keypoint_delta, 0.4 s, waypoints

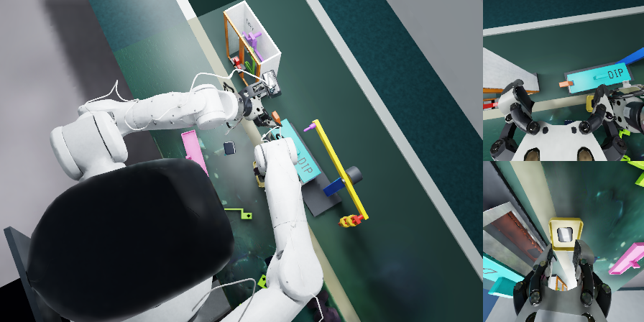R 89 1155 238, 0 100 0, -97 0 -25, 39. L 97 1007 411, 76 60 26, 32 0 -95, 120. Camera 1213, 0 97 23, 100 0 0

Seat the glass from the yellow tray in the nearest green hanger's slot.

R498510498496500499504500501
